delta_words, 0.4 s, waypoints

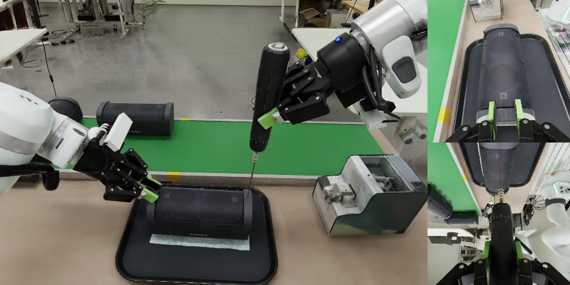R 87 250 398, -77 64 1, -1 0 -100, 37. L -130 461 418, 78 63 -5, -7 0 -100, 30. Camera 576, 1 62 79, 100 -1 0

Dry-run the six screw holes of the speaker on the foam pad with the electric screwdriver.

R right 62 up 5 away 12 tipaway 0 close 37 L left 2 down 7 tipleft 1 open 1
